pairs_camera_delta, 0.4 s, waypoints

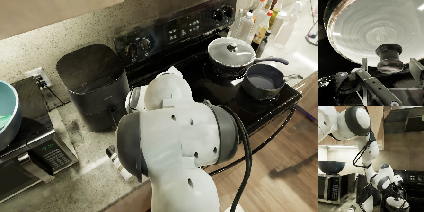R 15 -90 1024, -3 -4 100, -100 4 -3, 66. Camera 883, 0 -60 -80

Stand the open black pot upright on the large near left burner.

position x=+24 y=-44 z=-82 rotation rx=-0.1 ry=+0.3 rz=+0.3 grip=-1
